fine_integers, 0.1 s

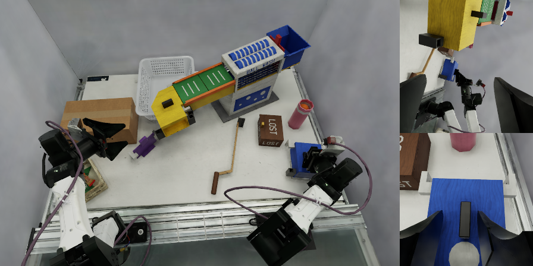R 219 -436 109, 93 -13 -34, -15 -99 -2, 42. L 268 248 259, 75 -61 -26, 21 -16 96, 82. Camera -141 10 932, 51 -3 -86, -7 -100 -1
21856,-43583,10870,25100,-2006,17599,4224,26784,24821,25914,16987,8110,6093,8196

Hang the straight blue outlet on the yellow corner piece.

22149,-44333,10408,24845,-2257,17386,4172,26770,24814,25895,16987,8123,6076,8332
